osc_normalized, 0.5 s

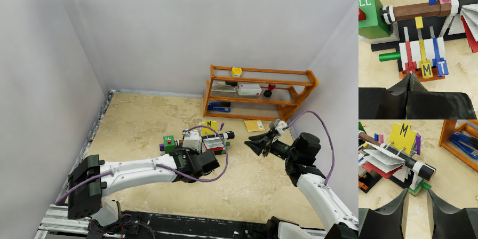R 322 -221 198, 64 75 -18, 76 -65 -1, 27. L 233 37 145, 74 7 -66, 9 -100 0, 0. Camera -83 53 819, 62 4 -79, 8 -100 2

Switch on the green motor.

[0.000, 0.000, 0.000, 0.000, 0.000, 0.000, 0.37, -0.002, 0.001, -0.005, 0.003, 0.001, -0.002, 1.00]
